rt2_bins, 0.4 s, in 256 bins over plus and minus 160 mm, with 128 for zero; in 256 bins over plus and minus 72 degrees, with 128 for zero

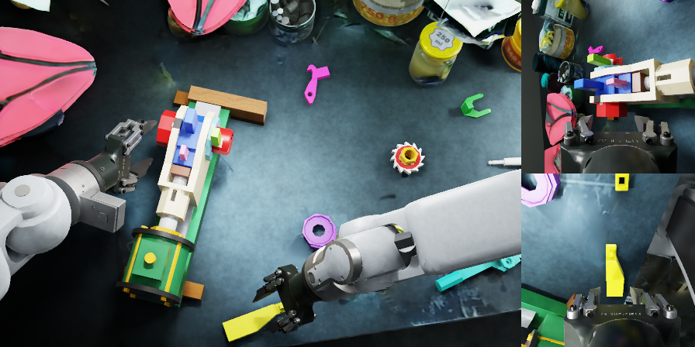R 240 -6 61, -6 50 -86, -99 -12 0, 46. L 534 105 159, 49 -53 -69, -64 32 -70, 66. Camera 91 33 1278, 30 -7 -95, -23 -97 0

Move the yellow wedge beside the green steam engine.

0 126 138 110 128 128 128 138 128 128 128 128 128 128 90
